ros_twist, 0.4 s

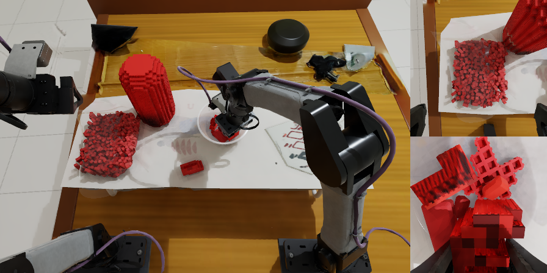R 357 -52 33, 8 10 -99, 62 -78 -3, 40. L 277 327 308, 47 1 -88, 2 -100 0, 90. Camera -1 0 700, 44 4 -89, 2 -100 -4

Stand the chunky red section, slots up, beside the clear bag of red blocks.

right_twist: {linear: {x: -0.006, y: -0.005, z: 0.046}, angular: {x: -0.01, y: 0.01, z: 0.00}}
right_gripper: {position: 0.033}
left_twist: {linear: {x: 0.000, y: 0.000, z: 0.000}, angular: {x: 0.00, y: 0.00, z: 0.00}}
left_gripper: {position: 0.090}
